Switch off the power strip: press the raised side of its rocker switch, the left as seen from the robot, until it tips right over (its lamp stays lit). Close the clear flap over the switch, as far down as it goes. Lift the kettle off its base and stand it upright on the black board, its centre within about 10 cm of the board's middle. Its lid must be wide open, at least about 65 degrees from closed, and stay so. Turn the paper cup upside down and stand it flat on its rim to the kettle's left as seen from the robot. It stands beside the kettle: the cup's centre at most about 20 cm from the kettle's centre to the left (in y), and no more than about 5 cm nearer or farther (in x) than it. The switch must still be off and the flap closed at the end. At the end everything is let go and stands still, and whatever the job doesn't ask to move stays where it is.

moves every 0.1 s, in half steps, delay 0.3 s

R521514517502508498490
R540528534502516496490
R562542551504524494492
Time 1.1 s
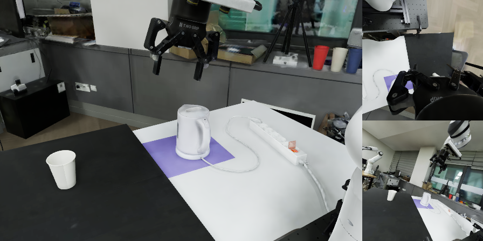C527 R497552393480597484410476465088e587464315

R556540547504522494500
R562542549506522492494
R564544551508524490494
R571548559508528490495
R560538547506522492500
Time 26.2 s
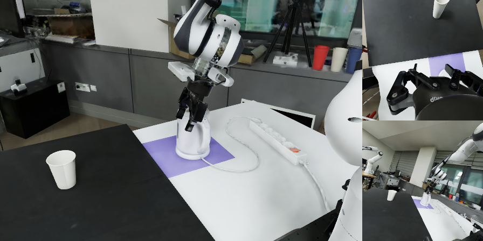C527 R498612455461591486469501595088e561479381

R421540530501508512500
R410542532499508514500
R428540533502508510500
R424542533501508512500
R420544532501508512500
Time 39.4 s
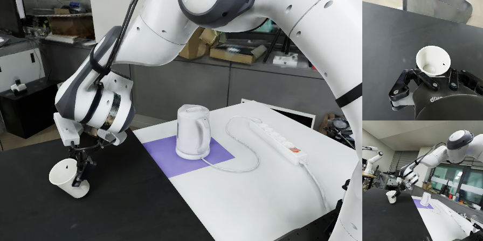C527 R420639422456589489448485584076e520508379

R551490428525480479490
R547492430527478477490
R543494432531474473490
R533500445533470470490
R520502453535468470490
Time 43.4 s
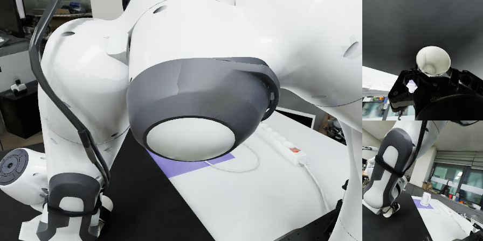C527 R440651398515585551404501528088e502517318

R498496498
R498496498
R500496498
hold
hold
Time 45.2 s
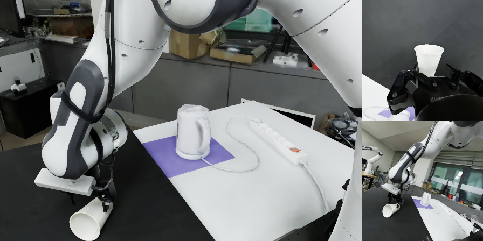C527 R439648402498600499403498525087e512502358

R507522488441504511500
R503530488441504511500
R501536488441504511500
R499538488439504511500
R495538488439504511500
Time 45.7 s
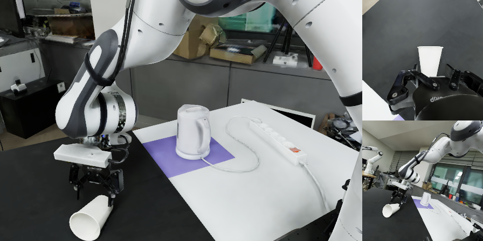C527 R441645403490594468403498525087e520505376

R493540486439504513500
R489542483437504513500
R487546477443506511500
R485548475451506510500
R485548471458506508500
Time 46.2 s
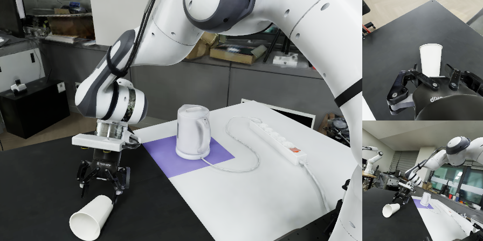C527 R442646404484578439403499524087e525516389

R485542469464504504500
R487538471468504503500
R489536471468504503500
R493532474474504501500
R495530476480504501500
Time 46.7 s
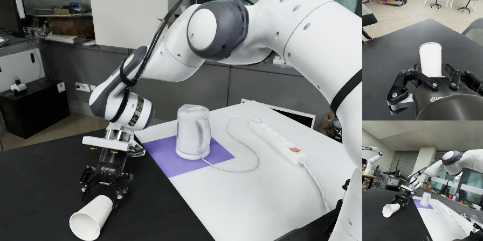C527 R441650403479563425403498525087e527530396

R499526478484504499500
R499522476486504497500
R501520474486504497500
R503520474486504495500
R505522478490504496500
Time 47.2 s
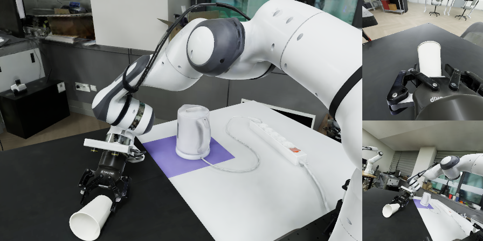C527 R440652403478558422403497525087e527537397

R505518486494504496500
R502510494
hold
R502496504
R502496502
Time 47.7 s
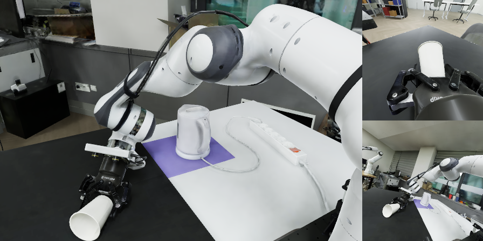C527 R440655400477553419404499527087e527540397

hold
R502498498
R502496498
R502496500
R502496500
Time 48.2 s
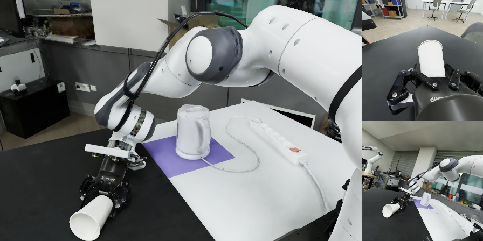C527 R440655400477554419404500527087e527541397

R504496500
R504498498
R504498496
R504500496
R504500496
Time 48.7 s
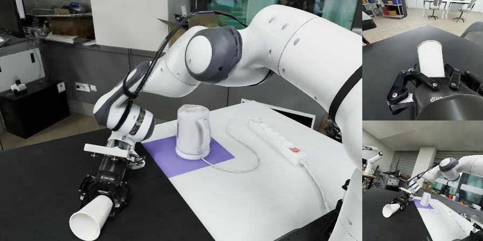C527 R440654401477554419404500527087e526540397

R502500496
hold
hold
hold
hold
hold
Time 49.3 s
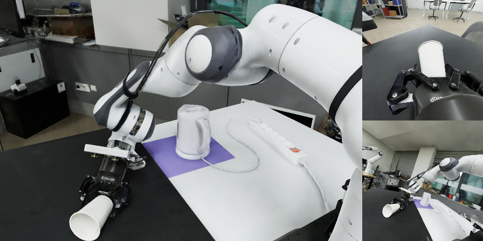C527 R440654400478554419404501527087e526540397

hold
R500502502500500500460
R500502502500500500460
R500500502500500500460
R500500502500500500460
R500502502500500500460
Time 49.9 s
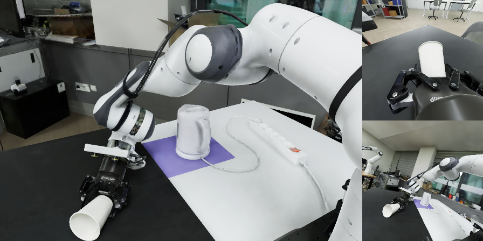C527 R440654400478554419404501527076e526540397

R500502502500500500460
R500502502500500500460
R498500502
R498500502
R498500502
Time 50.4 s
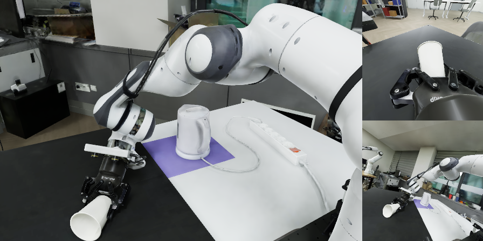C527 R440654400477554419404500527071e526537396

R498500502
R494486500514494505490
R488470499530488507490
R484456497544482508490
R489444487552478508490
R493442484556474507490
R499448486558474507490
R496460490558474505490
R492472494556474507490
R486480497556474507490
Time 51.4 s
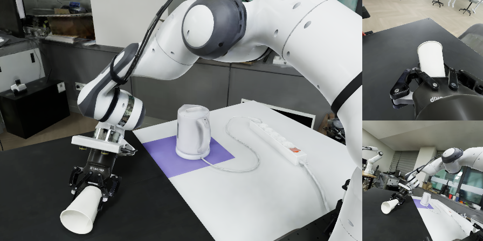C527 R433645401479572434402488517070e523524390

R480484499556474507490
R474486501556474507490
R470484503556474509490
R466480502556474509490
R464478502556474509490
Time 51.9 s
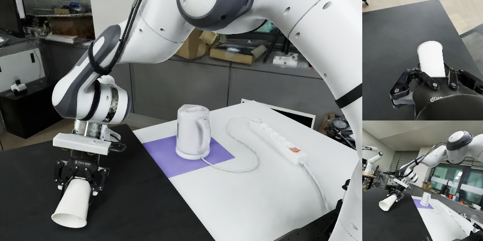C527 R427641401482589458402481500070e519510380

R462478502556474509490
R458480500554476506490
R452484498554478508490
R446490498554478508490
R440494495554478508490
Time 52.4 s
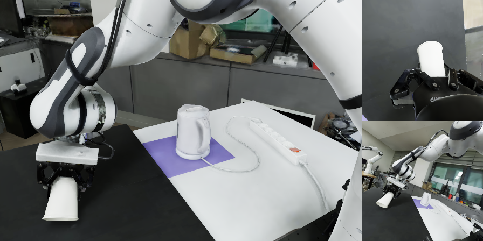C527 R419638402481597486405478479070e514505368

R436498493554478508490
R428502493554478510490
R424510492554476510490
R420514492552476510490
R414516494554474510490
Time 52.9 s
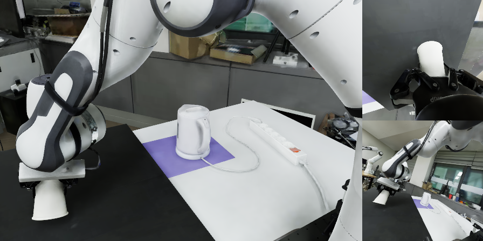C527 R409636403476596515409483462070e508506354

R410520494554474510490
R408526492554472510490
R426526489540478510490
R435536487534478508490
R443540487528480507490
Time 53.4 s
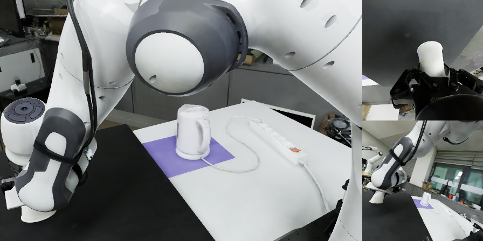C527 R399636404469586541414493449070e501515337

R448536490524482505490
R457538484518484505490
R463536478512486503490
R467534476508488502490
R469532477506488502490
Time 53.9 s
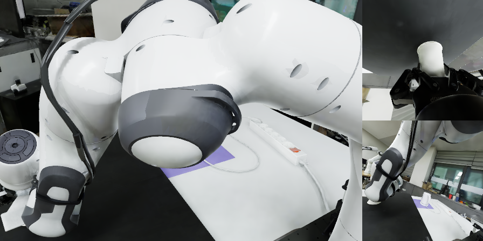C527 R394641405464578552417499444070e498527328

R471528477504488502490
R473528475504488502490
R475530475504490502490
R475526475502490502490
R477522475502490502490
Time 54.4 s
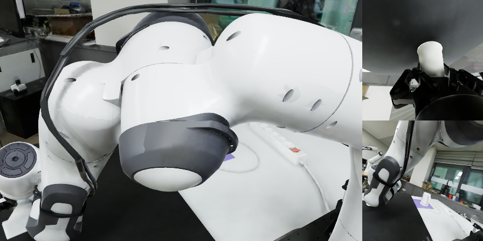C527 R393644405463576553418500443070e497532327

R477518473502490502490
R477516475502490502490
R477516475502490502490
R477516475502490502490
R481516477502492500490
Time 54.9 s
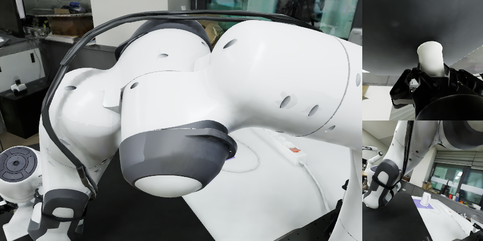C527 R393646405463576553418500443070e496534327

R489512481502494500490
R493506488
R498500496
hold
hold
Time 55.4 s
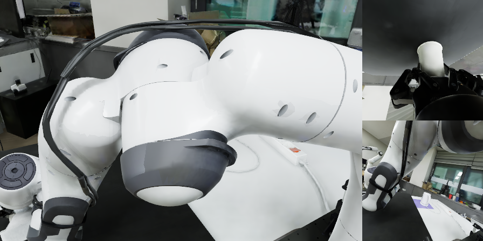C527 R390648402460575552420500440070e496537327

hold
hold
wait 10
R502500500500500498518
R502500500500500498518
R502500500500500498518
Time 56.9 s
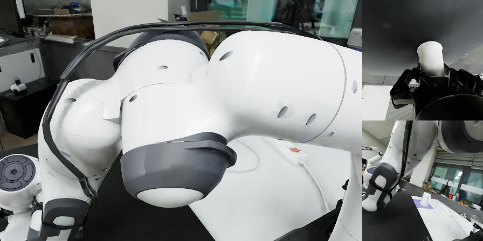C527 R390648402460575552420500440070e496537327

R502500500500500498512
hold
R498498498
R498498498
R498498498
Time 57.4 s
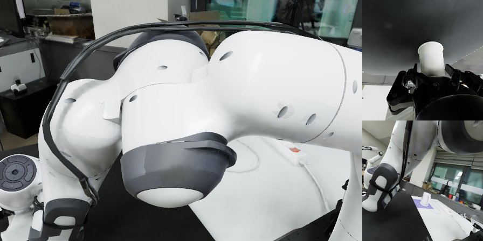C527 R390648402460575553420500440088e496536326

R498498498
R498498498
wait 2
R504476492
R511454486
R519432477
R529420471
R542408462
R552400456
R558396451
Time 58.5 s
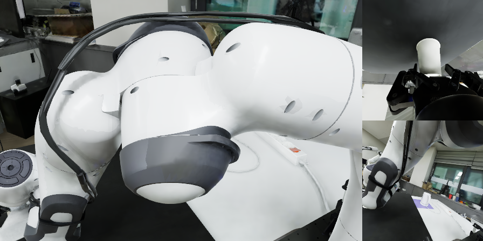C527 R389641400459574553421500439088e498531323

R564392449
R560412457
R554430464
R541460480
R528480491
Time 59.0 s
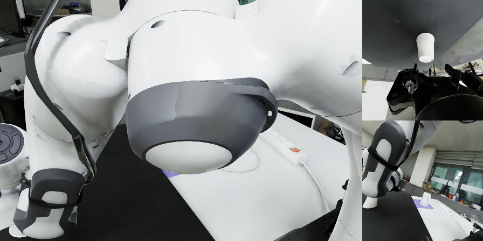C527 R394622392459574554420500439088e502517316

R518492501
R512494505
R508494502
R504492502
R500492500
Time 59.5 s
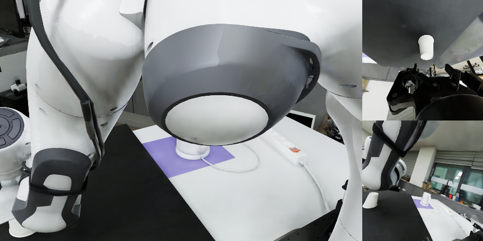C527 R399618390461575553420501440088e506509313

R498492498
R498496498
hold
hold
hold
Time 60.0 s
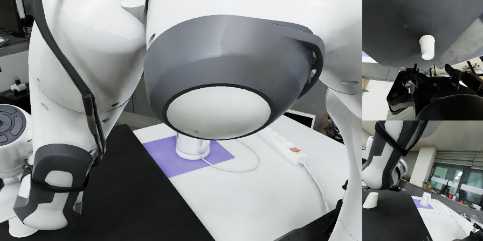C527 R399617390461576553420501440088e507508313

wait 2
R521498519498500500500
R544498538496500500500
R566496555494502498500
R556494547492502498500
R558492547490502498500
R560490543488500497500
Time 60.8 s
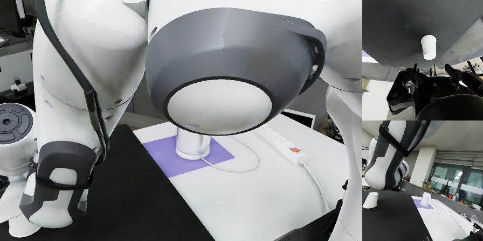C527 R404617393461576553420501440088e507506314

R568492547488500495500
R552494534490500498500
R554492537490500498500
R558492537488500497500
R568494545488502497500
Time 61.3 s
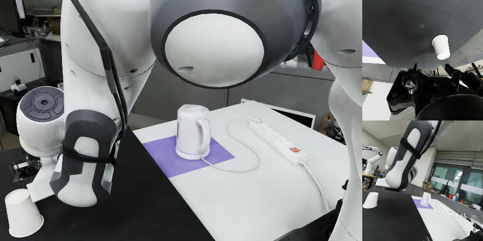C527 R416616404465578551419502441088e509499322

R552492538490502500500
R554490543490502500500
R558490543490502498500
R566490551488502497500
R552490540490500500500
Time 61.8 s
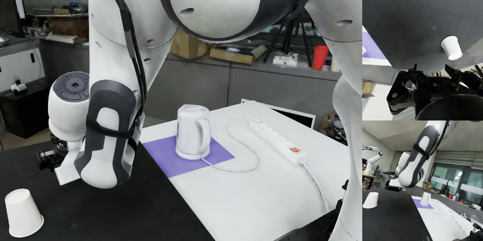C527 R427616412467581548418501442088e513493330

R554488545490500500500
R558488547490502498500
R568488553490502498500
R552490544492502498500
R558488547492504498500
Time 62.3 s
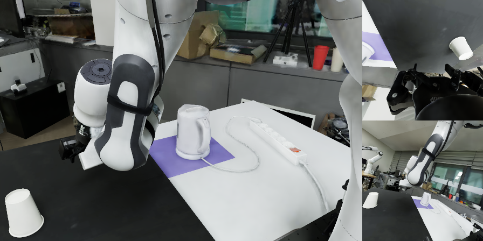C527 R438615421469584545418501443088e518488340

R560490549492504498500
R570492555490504498500
R558494547492504498500
R562490553492504498500
R566490553492504496500
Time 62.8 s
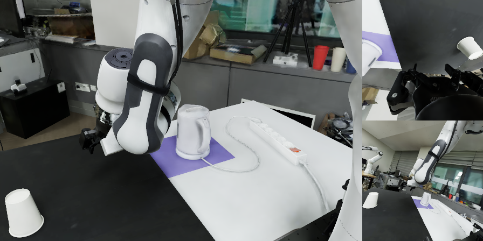C527 R449614429471586542418500443088e524484349

R573492557490504496500
R560494547490504494500
R566494551490506494500
R570494553490506494500
R577494558490506492500
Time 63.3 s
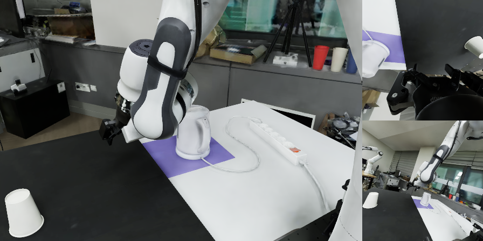C527 R460613439472588539417499444088e531480358

R566496547490506494500
R568496549490506494500
R570498551490506494500
R579498558488506491500
R566498547490508494500
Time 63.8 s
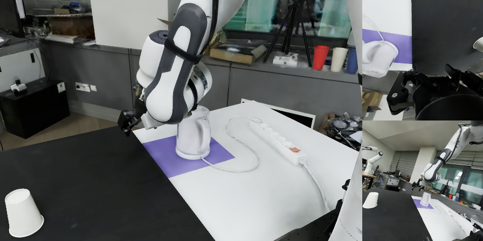C527 R470611448475590537417499445088e540478366

R566498551490508494500
R566498553488508495500
R573498561486508495500
R558498553488508495500
R561498557488510495500
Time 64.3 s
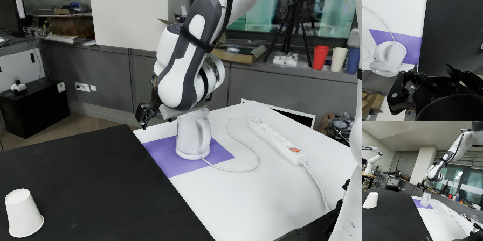C527 R482610456478591534417500445088e548477371

R561500557488510495500
R567500563486510495500
R554502553488510497500
R555504557488510497500
R557510561488508499500
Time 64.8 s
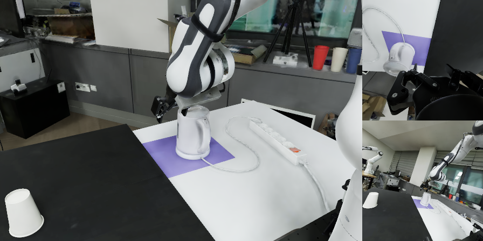C527 R494609465482593531416502446088e554477375

R563514569486508499500
R549516558488508499500
R547520560488510499500
R539522556488510501500
R536522554486508501500
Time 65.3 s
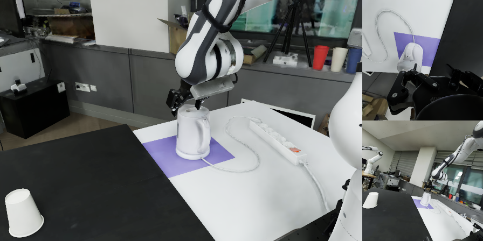C527 R506608475485595529415503447088e559477378

R534522552488508501500
R530520547488508501500
R520520537490508504500
R515520533490508504500
R513520529490508504500
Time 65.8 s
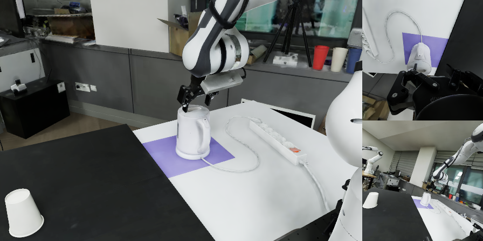C527 R514608482488596527415504448088e561479381

R513518527490508504500
R515518527490508504500
R515518527490508504500
R515518527490508506500
R511518523492508506500
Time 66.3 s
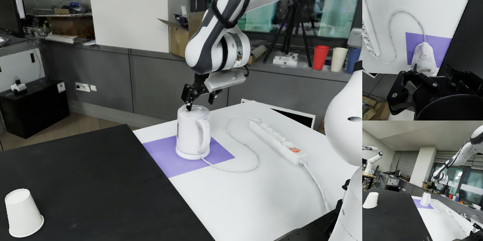C527 R517609485488596526415504448088e562480383

R505518518492508506500
R501518514492508506500
R499516512492508506500
R499516512492508506500
R501516512492508506500
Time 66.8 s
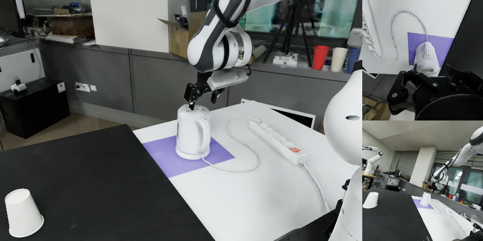C527 R518609487489596525415504448088e563481384

R501514512494506504500
R502512510496504502500
R500506506
hold
hold
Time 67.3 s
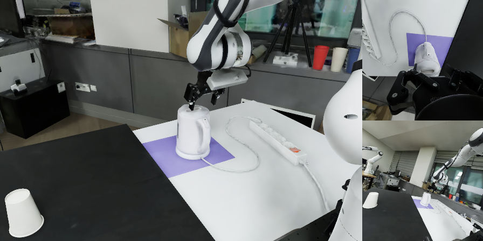C527 R519611488487597523413500451088e563482386

R500496498
R502496496
R502498496
R502498496
R502498496
R502498496
R502498496
R502498496
R502498496
R502498496
R502498496
R502498496
R502498496
R502498496
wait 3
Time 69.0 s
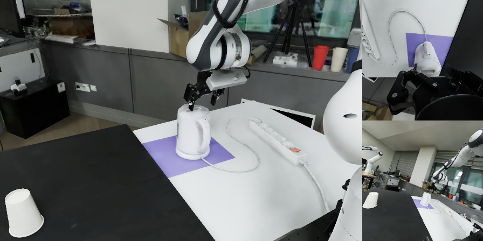C527 R518611488487597522413500451088e563483387

hold
hold
hold
R511518486506498502482
R521536471512498507482
R526554467516496509478
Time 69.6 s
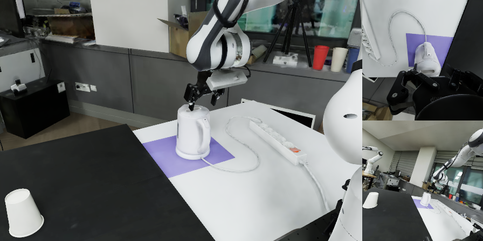C527 R518611488487597522413500451088e563482386

R526566467518496511488
R515570483518498511500
R502568500515498513500
R491562512514498511500
R487554521510498508500
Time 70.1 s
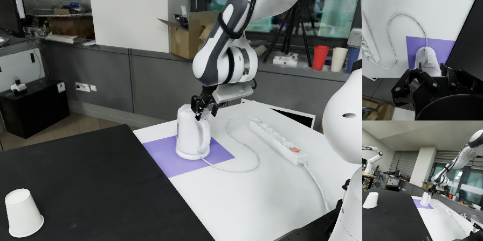C527 R523619482485595529413501450063e564483387

R485546525508500508500
R485538527508500506500
R485532531508500506500
R487530531506500506500
R487526529506500504500
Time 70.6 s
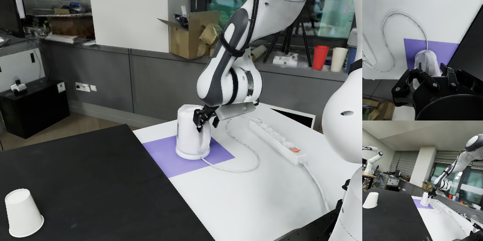C527 R523628481482593532414501450063e564488392

R487526529506498504500
R487526529506498504500
R487526529506498504500
R487522527
R489518526
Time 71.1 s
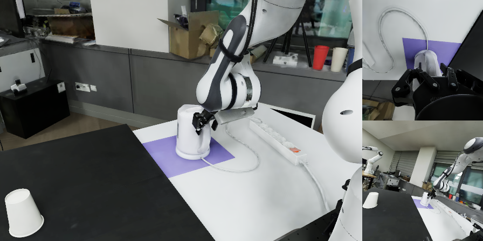C527 R522631482481593533414500450063e564490394

R489514524
R489512522
R489510522
R489512522
R491512518
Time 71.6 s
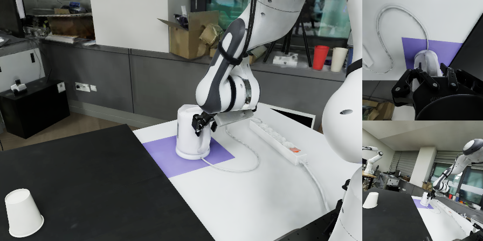C527 R522633483481592533414500449063e563492396

R493510512
R496506506
hold
hold
R502494498
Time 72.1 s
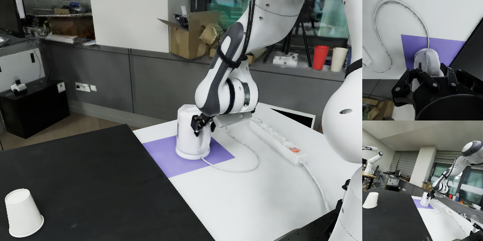C527 R521635486480591535414500449063e563494397

R502496498
R502496496
R502496496
R500496496
R502496496
